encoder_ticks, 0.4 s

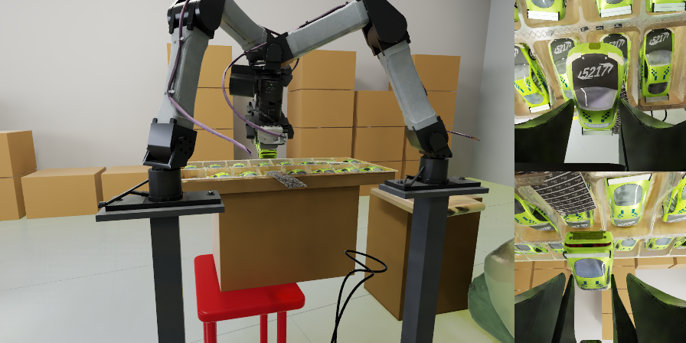R joints 72 116 92 -60 25 -102, 227 48 105, 44 -4 -90, 13 99 2, 68. L joints -47 107 88 -56 -13 -40, 273 37 108, 34 -4 -94, -10 -99 0, 50. Camera -625 269 181, 96 -22 -18, -23 -97 0
2866,3364,3092,1362,2337,892,68,1509,3262,3050,1411,1899,1594,50

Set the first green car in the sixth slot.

2853,3370,3059,1393,2330,873,68,1509,3262,3050,1411,1899,1594,26
